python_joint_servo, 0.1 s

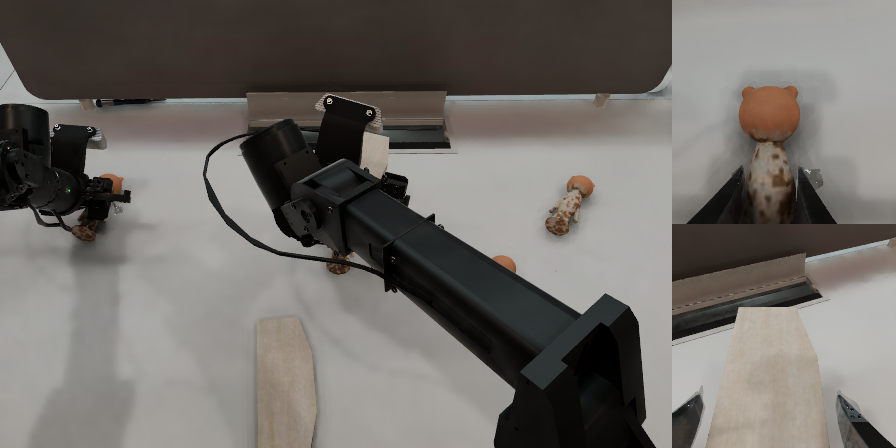R joints 39 149 141 -38 49 40, 569 -15 136, 82 -31 -49, -35 -94 0, 87. L joints 9 146 123 -31 8 13, 623 381 24, 57 -5 -82, -10 -99 -1, 31. Camera 71 8 603, 66 0 -75, 0 -100 0
right.servo_j([0.681, 2.608, 2.458, -0.671, 0.847, 0.696])
right.gripper.move(0.087)
left.servo_j([0.154, 2.541, 2.145, -0.540, 0.135, 0.218])
left.gripper.move(0.031)

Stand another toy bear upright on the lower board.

right.servo_j([0.675, 2.532, 2.406, -0.678, 0.826, 0.678])
right.gripper.move(0.088)
left.servo_j([0.155, 2.544, 2.140, -0.539, 0.133, 0.221])
left.gripper.move(0.000)
